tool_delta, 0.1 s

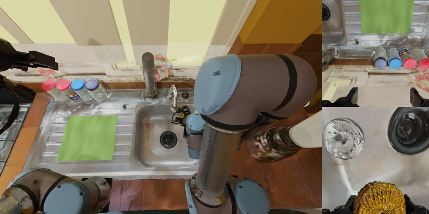R 158 845 314, 2 93 36, -98 -6 21, 79. L -365 336 304, 0 87 48, -100 0 -1, 87. Camera 770, 0 90 44, 100 0 0

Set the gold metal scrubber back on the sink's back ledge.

R453492406498500505459
